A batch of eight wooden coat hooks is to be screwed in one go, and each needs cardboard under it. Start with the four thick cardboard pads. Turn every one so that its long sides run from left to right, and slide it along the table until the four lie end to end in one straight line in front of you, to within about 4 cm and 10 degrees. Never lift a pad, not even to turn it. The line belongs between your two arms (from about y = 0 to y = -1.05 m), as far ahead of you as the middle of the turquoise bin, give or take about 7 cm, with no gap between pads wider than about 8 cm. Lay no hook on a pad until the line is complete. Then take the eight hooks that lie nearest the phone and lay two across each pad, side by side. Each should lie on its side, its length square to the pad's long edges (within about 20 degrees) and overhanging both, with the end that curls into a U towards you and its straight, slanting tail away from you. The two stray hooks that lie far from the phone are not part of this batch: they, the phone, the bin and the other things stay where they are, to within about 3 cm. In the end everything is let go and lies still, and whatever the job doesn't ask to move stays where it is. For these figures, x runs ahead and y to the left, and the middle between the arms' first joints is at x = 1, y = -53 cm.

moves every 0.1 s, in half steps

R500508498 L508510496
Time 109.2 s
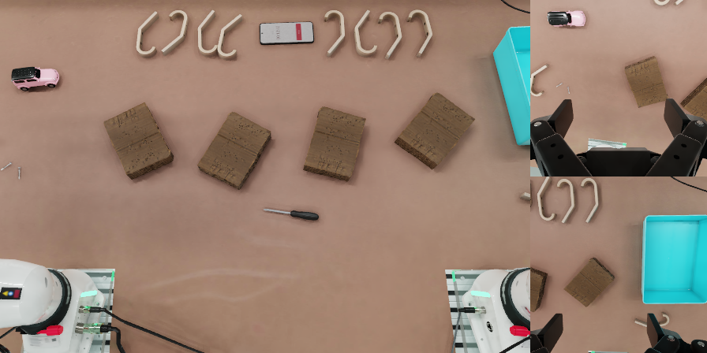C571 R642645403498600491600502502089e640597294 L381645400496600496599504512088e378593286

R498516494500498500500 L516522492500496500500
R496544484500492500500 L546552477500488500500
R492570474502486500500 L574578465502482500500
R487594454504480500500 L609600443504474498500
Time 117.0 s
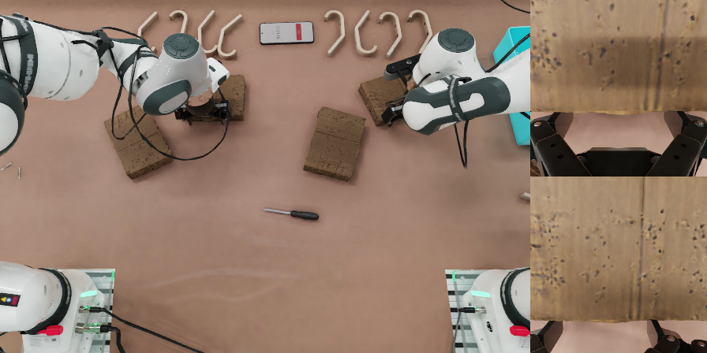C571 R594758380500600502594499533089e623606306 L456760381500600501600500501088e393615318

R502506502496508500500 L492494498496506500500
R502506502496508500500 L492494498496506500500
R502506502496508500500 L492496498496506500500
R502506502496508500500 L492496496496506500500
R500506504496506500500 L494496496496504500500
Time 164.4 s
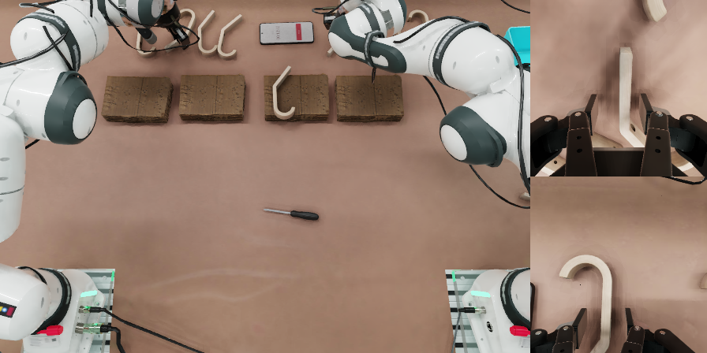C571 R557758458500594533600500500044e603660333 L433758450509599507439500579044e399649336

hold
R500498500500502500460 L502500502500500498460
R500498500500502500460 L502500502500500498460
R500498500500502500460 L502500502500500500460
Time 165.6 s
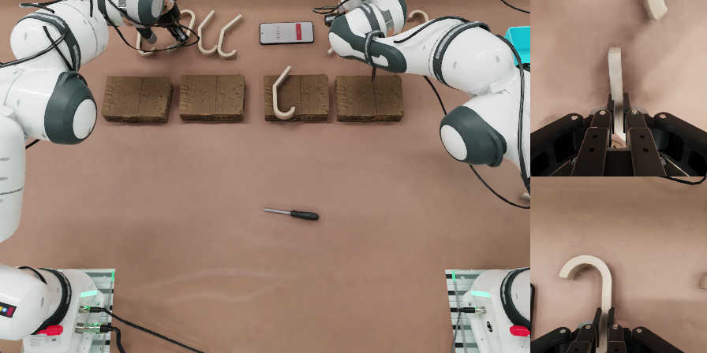C571 R557758458500594533600500500010e603660333 L433758450510599507439501579010e399649336

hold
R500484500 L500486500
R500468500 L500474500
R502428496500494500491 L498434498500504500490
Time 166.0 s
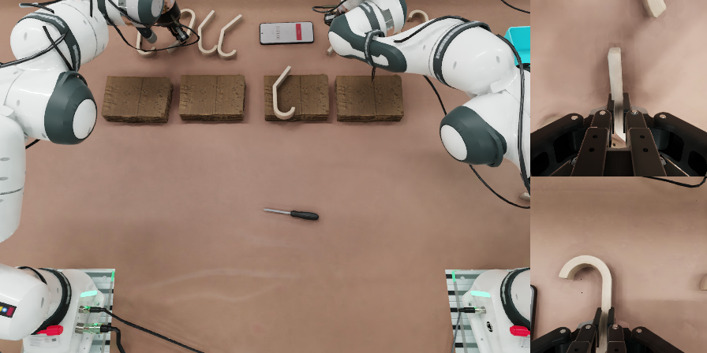C571 R556757459499594534600501500010e604658333 L433757450510599508439500580010e399648336

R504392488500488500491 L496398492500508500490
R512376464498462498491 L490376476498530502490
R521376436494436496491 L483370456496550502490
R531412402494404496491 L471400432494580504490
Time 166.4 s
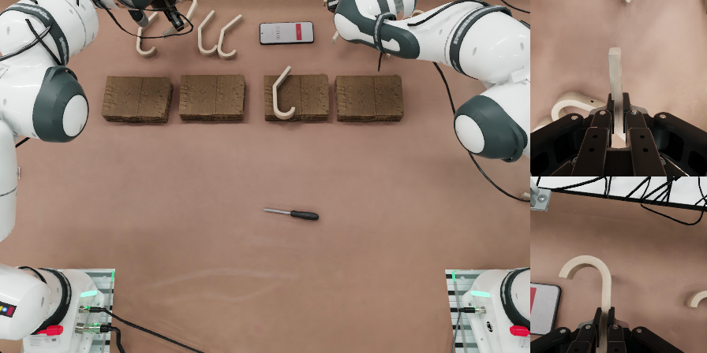C571 R556741459493593536598501518010e607648331 L434742452512599508454498589010e397642334

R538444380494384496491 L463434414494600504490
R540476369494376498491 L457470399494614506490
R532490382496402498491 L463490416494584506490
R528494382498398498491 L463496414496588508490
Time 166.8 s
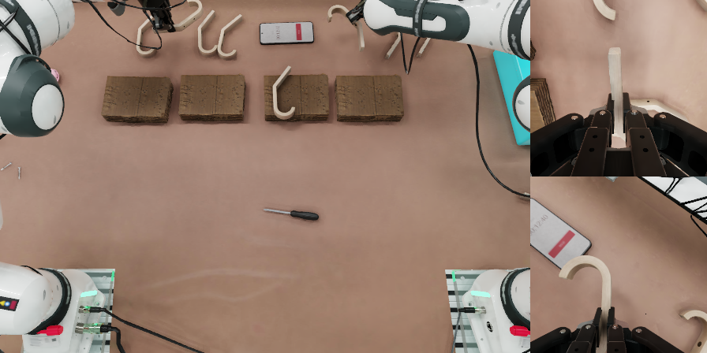C571 R561736448476594525575501566010e621633330 L431737444516599501503498600010e392633332

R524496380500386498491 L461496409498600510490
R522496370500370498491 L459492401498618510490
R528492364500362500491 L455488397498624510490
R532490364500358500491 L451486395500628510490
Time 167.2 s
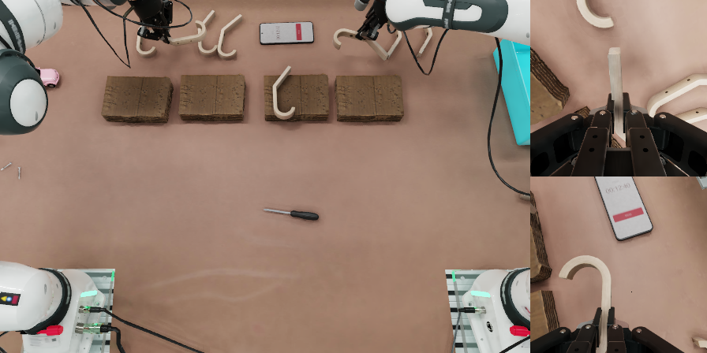C571 R564737436467594510530501595010e632628330 L428738436515599495551497586010e389630330

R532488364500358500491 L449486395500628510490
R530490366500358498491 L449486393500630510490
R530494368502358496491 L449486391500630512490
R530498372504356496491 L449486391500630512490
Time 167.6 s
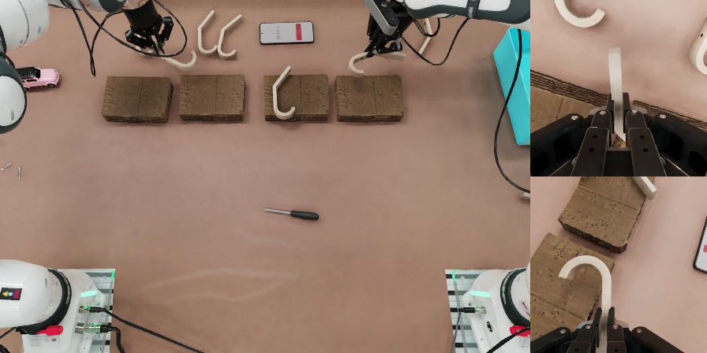C571 R569736418468593483453500588010e640627329 L424738425508599489596495528010e384623327

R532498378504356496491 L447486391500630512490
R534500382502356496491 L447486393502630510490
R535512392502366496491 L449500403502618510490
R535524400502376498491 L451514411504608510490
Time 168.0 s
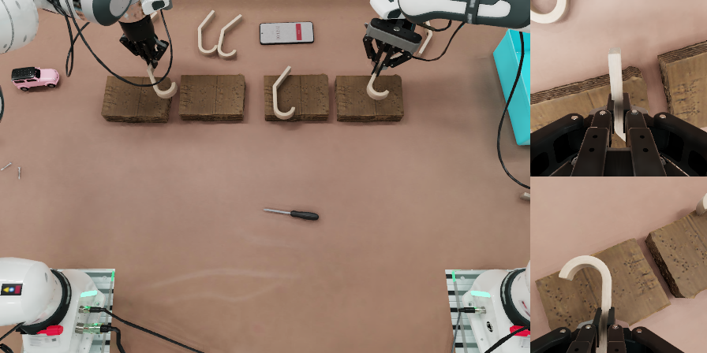C571 R572735403486594468408499538010e641626329 L419738414500599487594495465010e382617322

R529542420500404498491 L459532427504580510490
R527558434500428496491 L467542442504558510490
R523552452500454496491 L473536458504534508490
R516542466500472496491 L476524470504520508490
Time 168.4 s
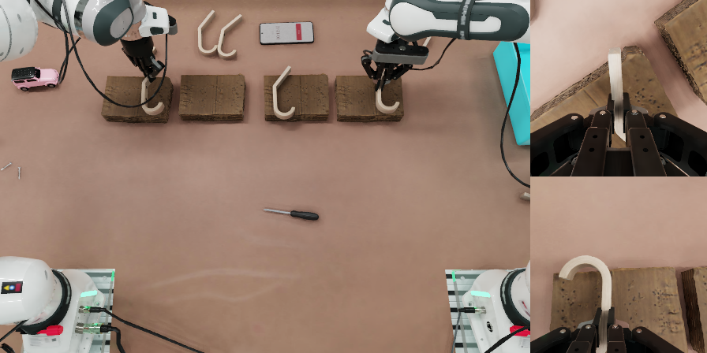C571 R575741396496593465400499508010e640627329 L417743408497599488581496441010e381615320

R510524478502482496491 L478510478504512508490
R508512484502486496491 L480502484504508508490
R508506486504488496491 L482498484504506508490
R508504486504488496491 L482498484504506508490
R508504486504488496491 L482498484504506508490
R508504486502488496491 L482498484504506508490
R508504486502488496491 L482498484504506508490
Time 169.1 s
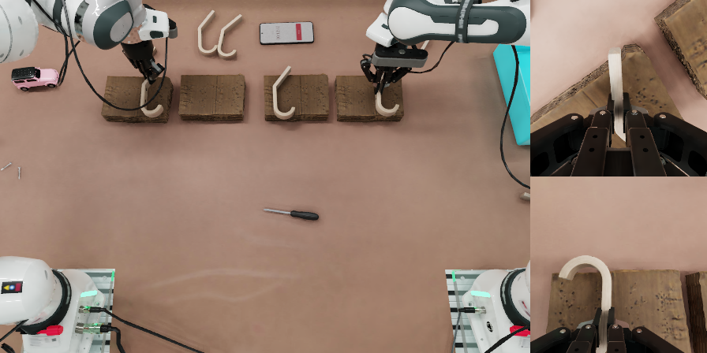C571 R575744395497593464400498505010e640628330 L416745407496599489579496439010e381615320

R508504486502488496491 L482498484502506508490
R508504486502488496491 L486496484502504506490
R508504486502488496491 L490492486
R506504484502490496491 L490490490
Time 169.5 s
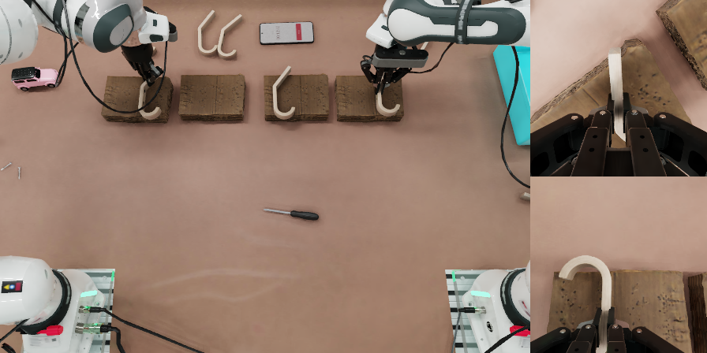C571 R575744395498594465400499502010e640628330 L416746406495599489578497437010e380615320

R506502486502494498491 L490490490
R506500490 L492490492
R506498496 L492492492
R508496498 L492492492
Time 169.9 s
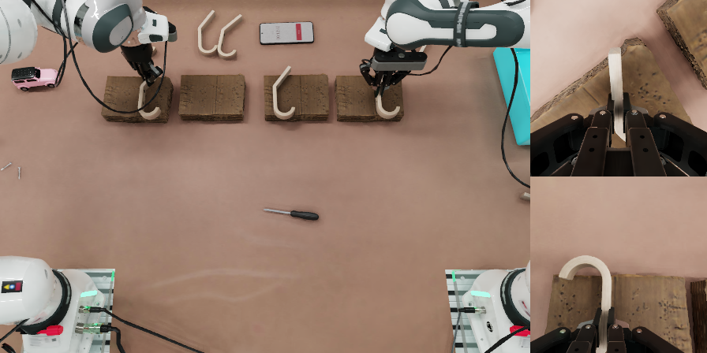C571 R575745394499593464400500501010e640628330 L415746406494599489578498437010e380615320

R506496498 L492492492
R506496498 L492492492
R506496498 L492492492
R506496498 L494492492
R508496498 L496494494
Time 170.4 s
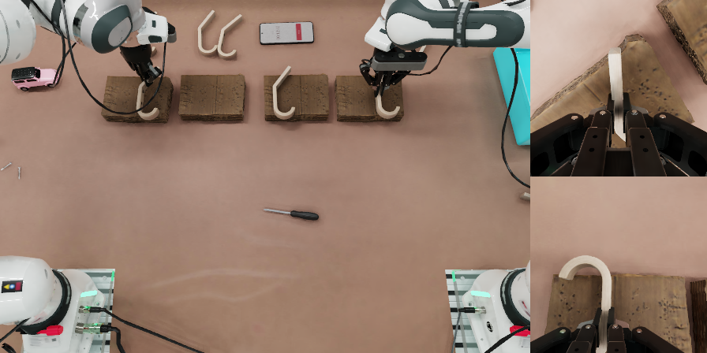C571 R575745394499594465400500501010e640628330 L415745406494599490577498436010e380614319

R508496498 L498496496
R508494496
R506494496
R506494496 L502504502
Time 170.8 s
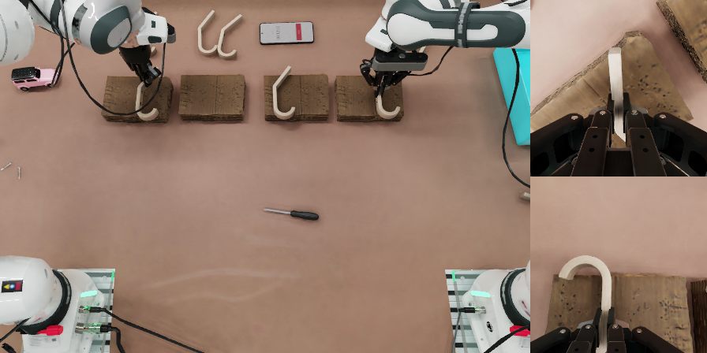C571 R575745394499594465400499501010e641628330 L414744405493599490578499437010e380613318

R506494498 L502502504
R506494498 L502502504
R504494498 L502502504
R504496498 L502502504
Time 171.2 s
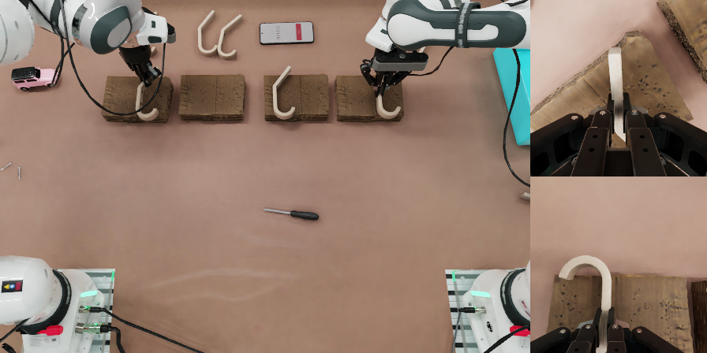C571 R575745394499594465400499500010e641627329 L414744405493599490578499437010e380613318

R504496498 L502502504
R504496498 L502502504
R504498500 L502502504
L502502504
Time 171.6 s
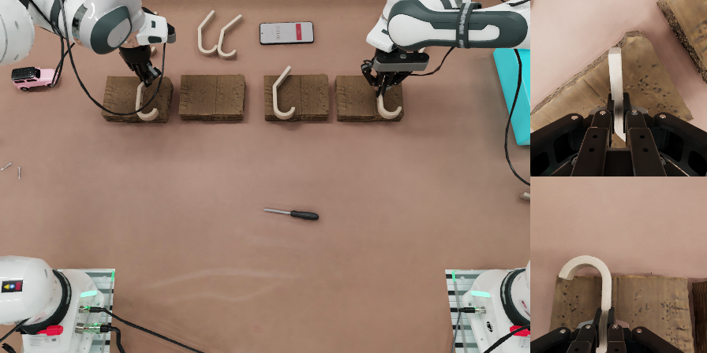C571 R576744393500594465400500500010e641627329 L414744405493599490578499437010e380613318

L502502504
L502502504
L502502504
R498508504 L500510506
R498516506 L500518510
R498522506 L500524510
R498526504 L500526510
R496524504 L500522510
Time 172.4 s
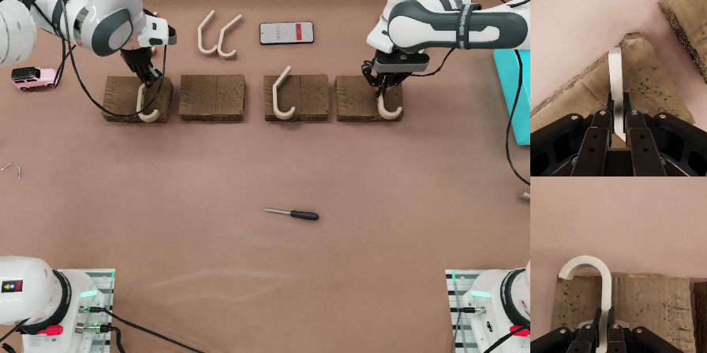C571 R576745393500594466400500500010e641627329 L415747405493599490578499437010e380614319

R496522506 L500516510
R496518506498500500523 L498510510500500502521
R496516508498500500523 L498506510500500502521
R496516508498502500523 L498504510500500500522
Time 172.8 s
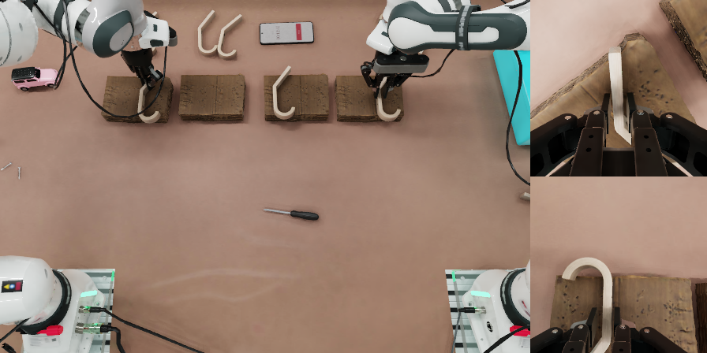C571 R576746393500594466400500500021e641627329 L415748405493599490578499437019e380615320

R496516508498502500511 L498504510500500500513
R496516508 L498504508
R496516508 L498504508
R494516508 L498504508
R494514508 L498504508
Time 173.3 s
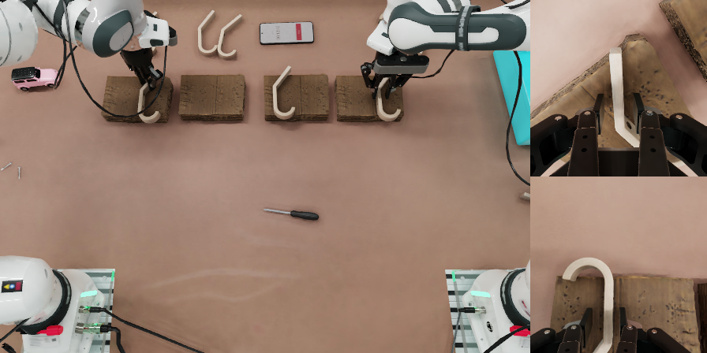C571 R577747393500594465400500500033e641627329 L415747405493599490578499437031e380615320

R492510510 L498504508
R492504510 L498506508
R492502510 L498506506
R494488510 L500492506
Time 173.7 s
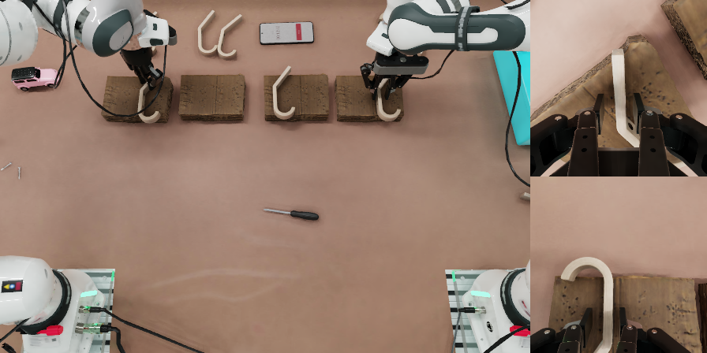C571 R577747393500594465400500500033e641628330 L414747406493599491578500437031e380615320

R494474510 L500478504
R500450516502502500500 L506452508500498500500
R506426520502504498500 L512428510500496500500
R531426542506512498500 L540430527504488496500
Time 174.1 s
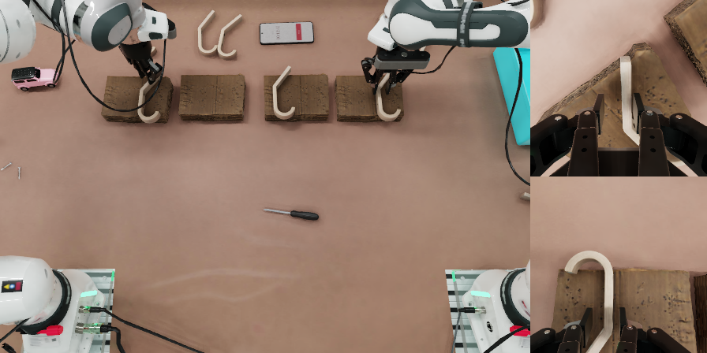C571 R577743396499595468400500501033e642627329 L415743410493600493578501438031e380615320

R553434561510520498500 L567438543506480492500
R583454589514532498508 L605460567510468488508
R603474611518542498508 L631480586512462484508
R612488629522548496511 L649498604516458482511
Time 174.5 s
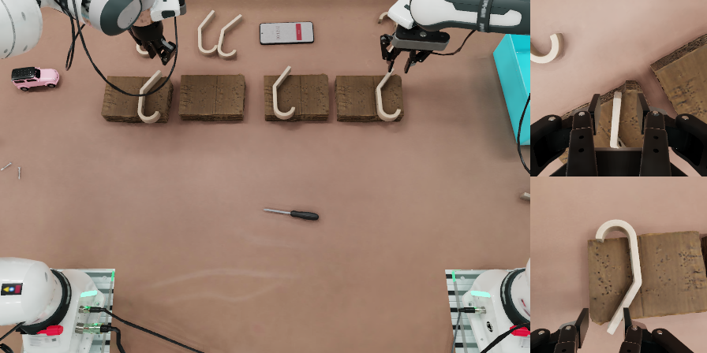C571 R590737410497597476401501514040e645625327 L427735420497600502587503450039e384617321

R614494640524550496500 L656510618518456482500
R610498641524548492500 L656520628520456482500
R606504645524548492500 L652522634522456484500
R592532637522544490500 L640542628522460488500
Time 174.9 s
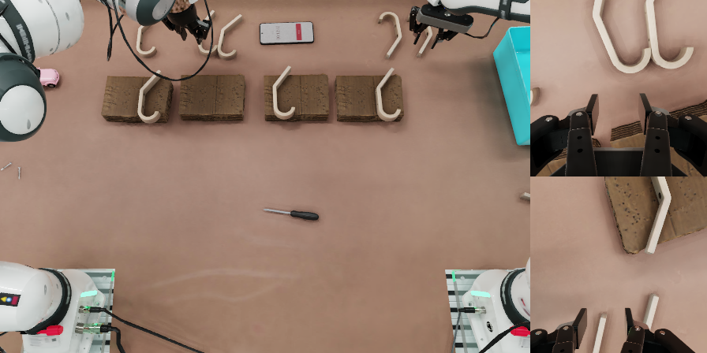C571 R610736430497599490407501536044e648627329 L449736437503599514596501471042e394629328

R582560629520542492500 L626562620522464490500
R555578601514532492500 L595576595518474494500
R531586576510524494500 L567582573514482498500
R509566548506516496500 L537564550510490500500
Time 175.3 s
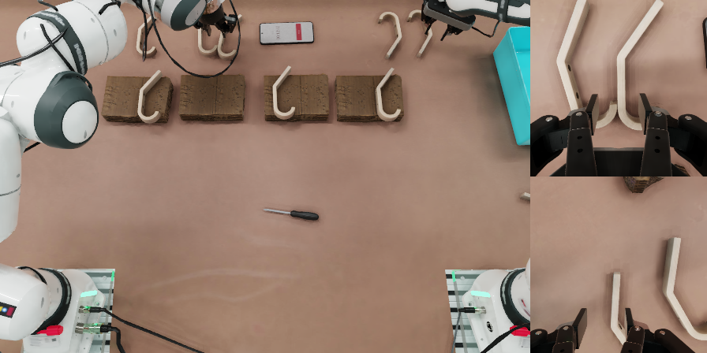C571 R620745442499600498413500549044e649636333 L462745447504598521599500484042e404645333

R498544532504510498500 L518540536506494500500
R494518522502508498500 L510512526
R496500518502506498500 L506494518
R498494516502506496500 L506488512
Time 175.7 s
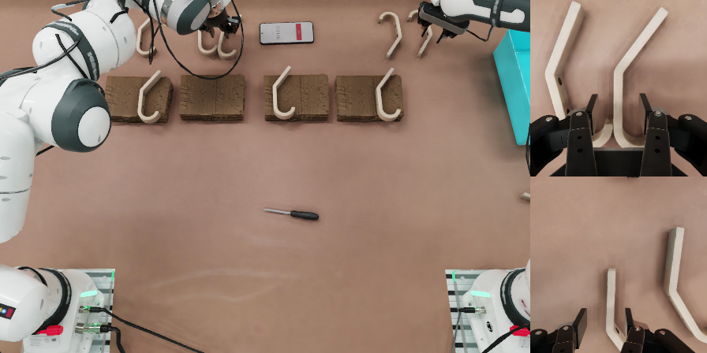C571 R620751445499600499414500550044e649640336 L464752451504597523599499486042e406653335

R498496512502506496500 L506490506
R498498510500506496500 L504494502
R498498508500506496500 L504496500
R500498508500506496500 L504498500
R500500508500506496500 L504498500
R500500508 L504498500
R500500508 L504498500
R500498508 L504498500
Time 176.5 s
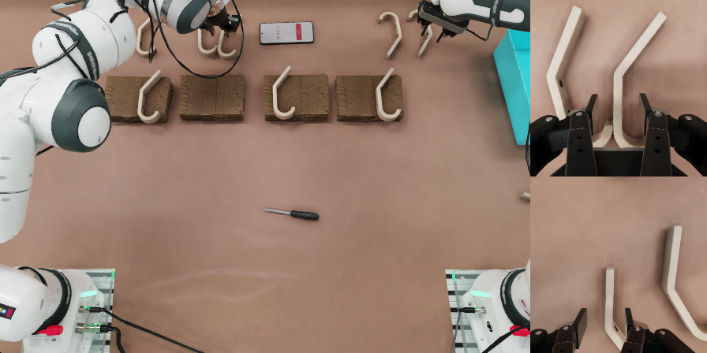C571 R620751445499600499414500551044e648640336 L464751451504597523599499486042e406653335

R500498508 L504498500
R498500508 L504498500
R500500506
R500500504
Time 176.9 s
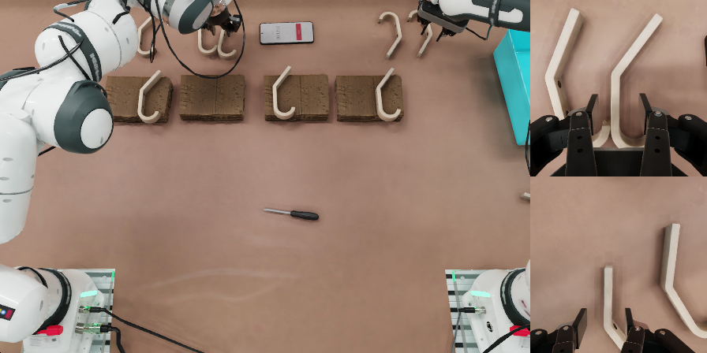C571 R620750446499600500414500552044e648641336 L465750451503597524599500486042e406653335

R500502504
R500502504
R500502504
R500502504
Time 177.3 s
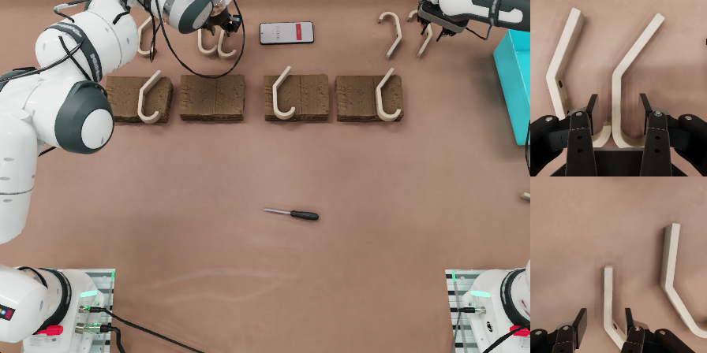C571 R620750446499600500414500552044e648641336 L464750452503597524599500486042e407653335

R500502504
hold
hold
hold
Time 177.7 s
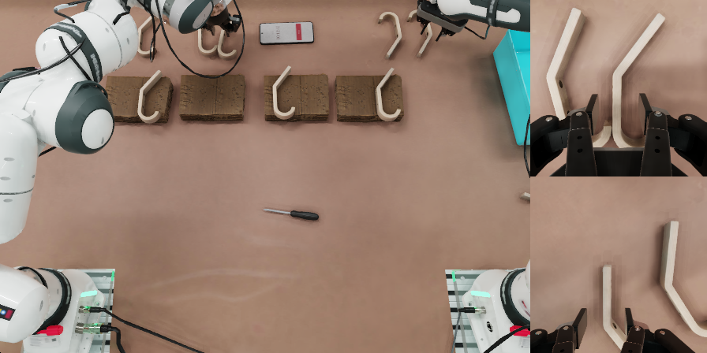C571 R619751446500600499415501553044e647641336 L464750452503597524599500487042e407654335

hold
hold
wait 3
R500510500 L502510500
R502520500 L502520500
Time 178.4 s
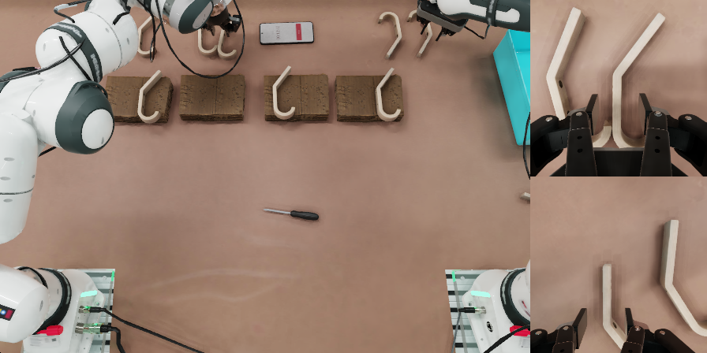C571 R620751446501600499415501553044e647642336 L464751452503597524599500487042e407654335

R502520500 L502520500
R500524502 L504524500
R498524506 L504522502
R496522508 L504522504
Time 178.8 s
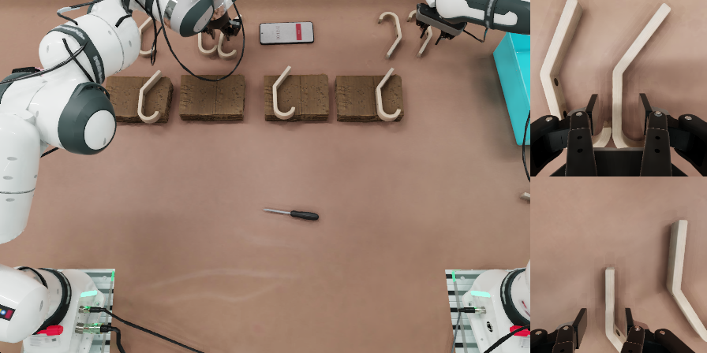C571 R620754445501600498415502553044e647643337 L464754451503597522599500487042e407656335

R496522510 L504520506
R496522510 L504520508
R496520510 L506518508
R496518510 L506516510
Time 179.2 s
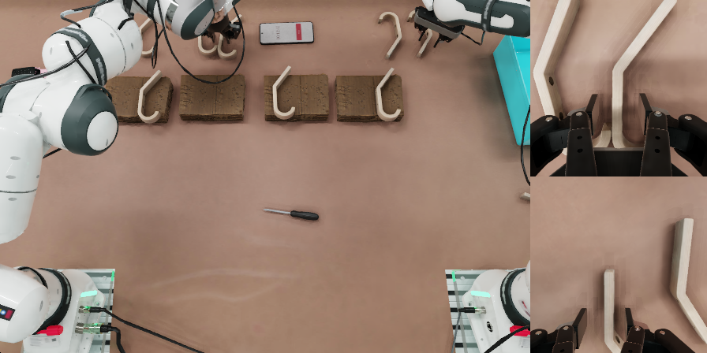C571 R620757445501600497415502553044e647645337 L464757450502598521599501487042e407657336

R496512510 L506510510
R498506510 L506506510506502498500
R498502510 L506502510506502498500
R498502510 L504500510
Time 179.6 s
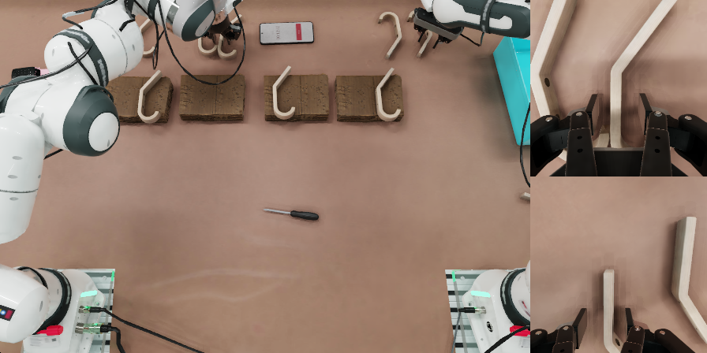C571 R620758445501600497415502553044e647646338 L464758450503598522599500487042e407658336

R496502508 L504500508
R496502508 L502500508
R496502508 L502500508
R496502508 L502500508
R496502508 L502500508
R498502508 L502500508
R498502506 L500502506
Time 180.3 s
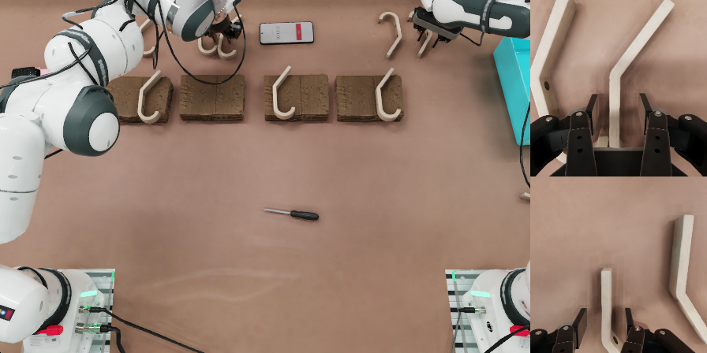C571 R620758446501600498415501553044e647646338 L465758451503597523599500487042e407659336

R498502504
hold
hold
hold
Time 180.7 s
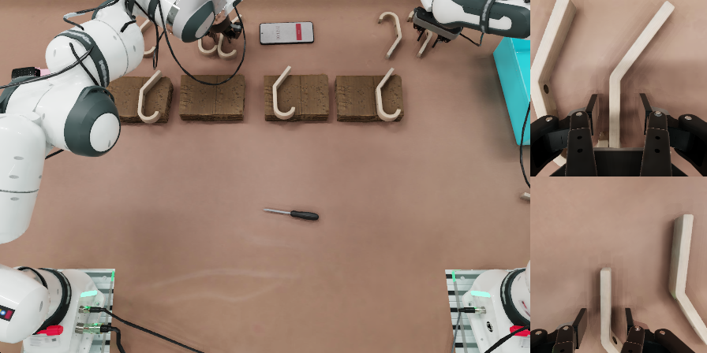C571 R620758446501600499415501553044e647646338 L465758452504597524599500486042e407659336

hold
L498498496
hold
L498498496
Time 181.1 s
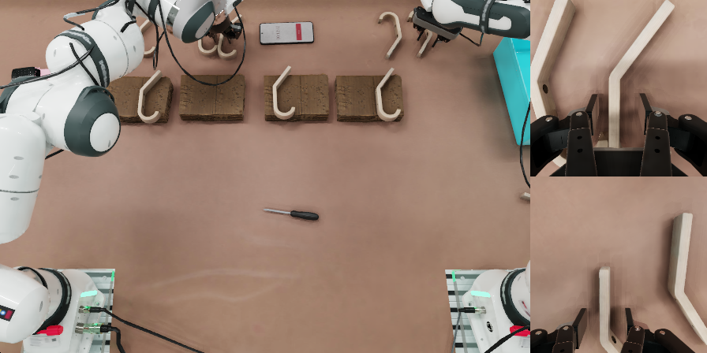C571 R620759447500600499415501553044e647646338 L465759452504597524599500486042e407659336

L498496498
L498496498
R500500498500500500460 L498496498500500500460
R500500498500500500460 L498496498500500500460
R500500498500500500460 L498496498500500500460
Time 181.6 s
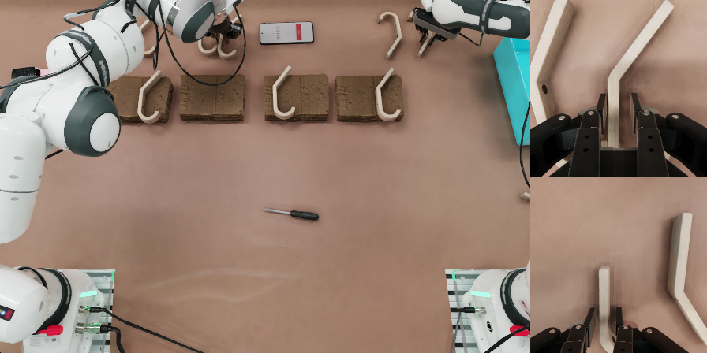C571 R620759447500600499415501553017e647646338 L465759452504597524599500486019e407659336

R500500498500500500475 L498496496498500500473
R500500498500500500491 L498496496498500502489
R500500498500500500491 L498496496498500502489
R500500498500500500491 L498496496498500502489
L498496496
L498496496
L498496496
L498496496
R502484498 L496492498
